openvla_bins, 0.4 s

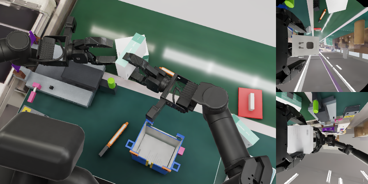R -53 -102 1007, -85 -47 23, -4 -38 -93, 98. L -61 -133 1013, 100 2 -3, -2 -34 -94, 108. Camera 1200, 0 -34 -94

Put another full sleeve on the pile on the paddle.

126 128 126 132 128 125 221 128 129 127 127 128 127 255
